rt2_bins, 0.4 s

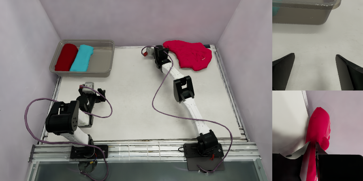R 716 -180 30, 92 -20 -35, 34 -7 94, 10. L 352 291 67, 98 -12 -18, -11 -99 9, 82. Camera -174 27 956, 51 2 -86, -1 -100 -3

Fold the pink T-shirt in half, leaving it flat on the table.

0 128 128 128 128 128 128 255 128 128 128 128 128 128 0
